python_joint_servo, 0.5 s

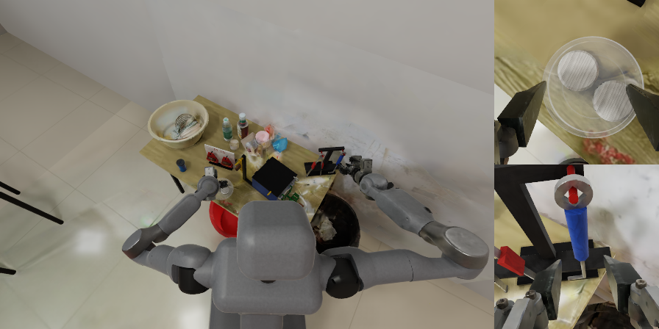R joints -89 -11 34 105 103 -16 13, 558 -422 186, 72 8 -69, 11 -99 -1, 41. L joints 34 -41 11 -115 -112 39 -75, 485 236 77, 47 2 -88, 11 -99 4, 72. Camera -101 48 1292, 51 2 -86, 2 -100 -1
right.servo_j([-1.545, -0.184, 0.600, 1.840, 1.790, -0.276, 0.225])
right.gripper.move(0.041)
left.servo_j([0.591, -0.719, 0.186, -2.008, -1.958, 0.678, -1.311])
left.gripper.move(0.072)

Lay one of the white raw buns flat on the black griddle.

right.gripper.move(0.042)
left.servo_j([0.465, -0.723, 0.324, -1.931, -2.036, 0.623, -1.357])
